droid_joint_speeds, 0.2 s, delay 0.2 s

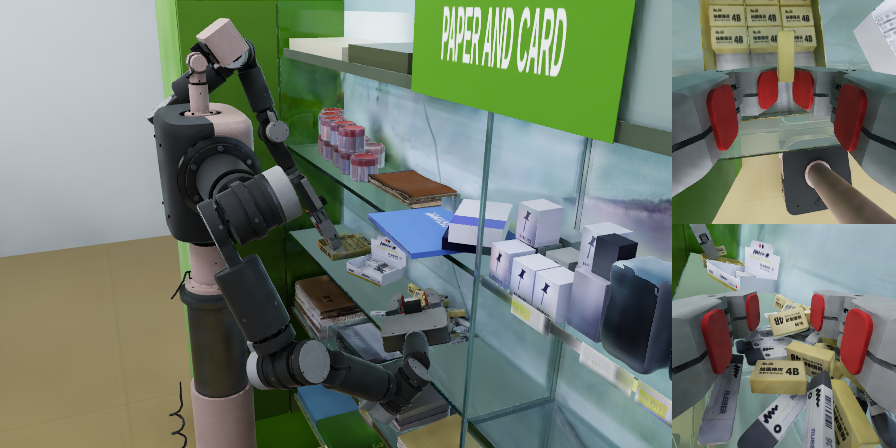R joints 111 -72 53 43 -38 53 -142, 477 -135 44, 48 87 -13, 87 -45 21, 59. L joints 142 -110 73 105 -29 -10 7, 440 297 26, 46 -16 -88, -12 -99 12, 16. Camera -225 -1331 744, 35 87 -34, 93 -38 0

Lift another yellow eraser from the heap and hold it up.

[0.03, -0.06, 0.02, -0.15, 0.06, 0.12, -0.12, 0.62, 0.00, 0.10, -0.01, 0.00, 0.04, 0.02, 0.02, 0.66]
